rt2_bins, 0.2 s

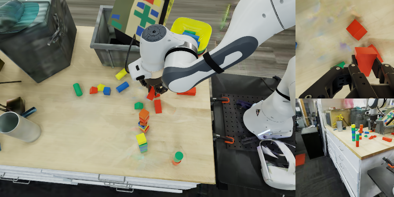R 518 -49 87, -1 -2 -100, -91 41 0, 29. Camera 508 364 824, 4 -45 -89, -100 -8 0

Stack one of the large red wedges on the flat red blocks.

0 109 121 131 129 129 142 255
